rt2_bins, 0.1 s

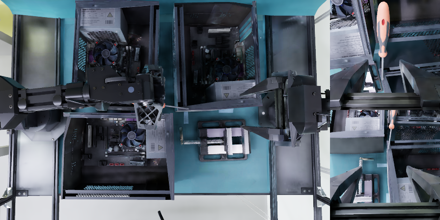R 0 -186 357, -1 71 -70, 100 0 -1, 68. L 32 38 260, -1 -2 -100, 99 -12 -1, 45. Camera -19 14 830, 5 -2 -100, -1 -100 2

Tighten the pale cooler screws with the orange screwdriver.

0 128 128 128 128 128 128 8 128 126 126 128 128 128 90
